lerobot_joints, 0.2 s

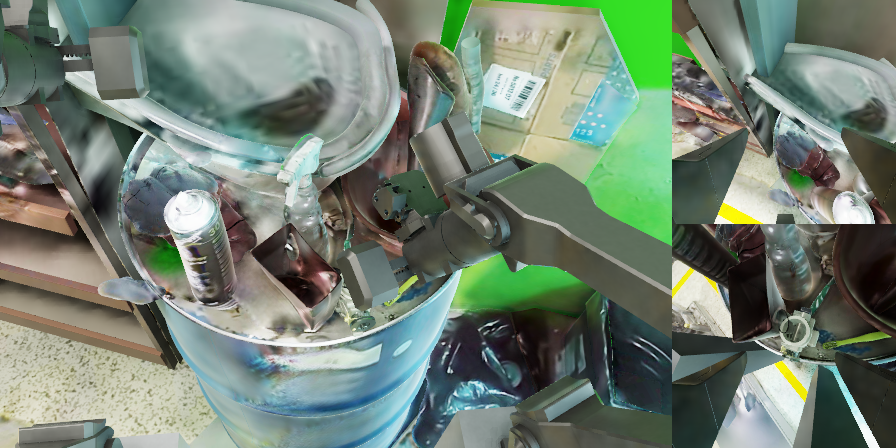R joints 23 64 39 -40 -17 4, 208 -83 139, 25 44 -86, 44 -84 -30, 81. L joints 0 70 74 -43 -1 -1, 356 236 330, 77 2 -64, 3 -100 0, 86. Camera -119 10 717, 57 -6 -82, -8 -100 2
{"right_j1.pos": 23.5, "right_j2.pos": 64.2, "right_j3.pos": 39.2, "right_j4.pos": -40.1, "right_j5.pos": -17.5, "right_j6.pos": 3.6, "right_grip.pos": 94, "left_j1.pos": 0.3, "left_j2.pos": 70.3, "left_j3.pos": 73.7, "left_j4.pos": -43.2, "left_j5.pos": -0.8, "left_j6.pos": -0.8, "left_grip.pos": 100}

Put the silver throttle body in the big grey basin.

{"right_j1.pos": 30.8, "right_j2.pos": 58.4, "right_j3.pos": 27.6, "right_j4.pos": -26.0, "right_j5.pos": -8.2, "right_j6.pos": 7.8, "right_grip.pos": 96, "left_j1.pos": 0.3, "left_j2.pos": 70.3, "left_j3.pos": 73.7, "left_j4.pos": -43.2, "left_j5.pos": -0.8, "left_j6.pos": -0.8, "left_grip.pos": 100}
